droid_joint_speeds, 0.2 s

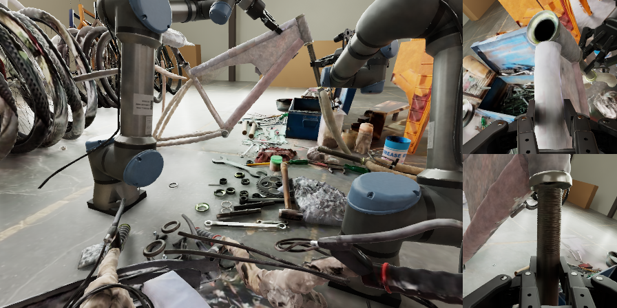R joints -76 -112 -93 10 133 -27, 700 -172 458, 53 83 -18, 83 -48 27, 26. L joints -100 -102 -69 -47 61 52, 662 -3 597, 59 -61 -53, -81 -39 -44, 34. Camera -500 -259 477, 85 36 -38, 38 -92 0

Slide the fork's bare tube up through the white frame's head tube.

[0.00, 0.00, 0.00, 0.00, -0.01, 0.00, 1.00, -0.02, -0.01, -0.03, 0.05, 0.02, -0.01, 1.00]
